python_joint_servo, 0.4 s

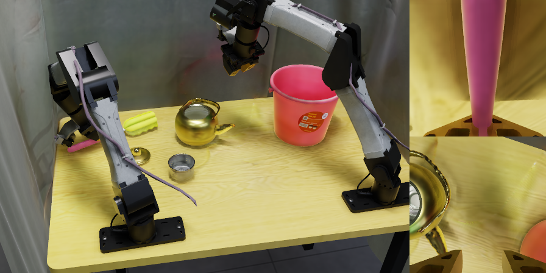R joints 46 125 137 -85 16 28, 356 -8 218, 39 2 -92, 26 -96 9, 25. L joints 23 123 89 -59 25 -84, 385 397 24, 12 -41 -91, 95 30 -1, 1. Camera -731 306 852, 78 -16 -61, -20 -98 0
right.servo_j([0.805, 2.173, 2.390, -1.492, 0.281, 0.482])
right.gripper.move(0.025)
left.servo_j([0.400, 2.144, 1.549, -1.035, 0.440, -1.468])
left.gripper.move(0.001)

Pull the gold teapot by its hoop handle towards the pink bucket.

right.servo_j([0.863, 2.302, 2.413, -1.421, 0.350, 0.567])
